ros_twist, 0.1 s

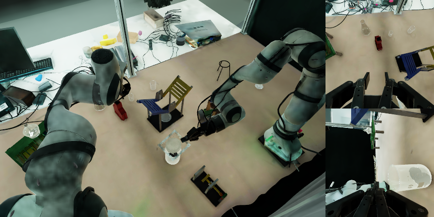R 209 35 185, 15 96 -23, -3 -23 -97, 0. L 457 264 410, 28 -9 -96, -9 -99 7, 40. Camera -189 381 1154, 52 -29 -80, -49 -87 0

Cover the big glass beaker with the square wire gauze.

right_twist: {linear: {x: 0.000, y: -0.005, z: -0.002}, angular: {x: 0.00, y: 0.00, z: 0.00}}
right_gripper: {position: 0.000}
left_twist: {linear: {x: 0.000, y: 0.000, z: 0.000}, angular: {x: 0.00, y: 0.00, z: 0.00}}
left_gripper: {position: 0.040}
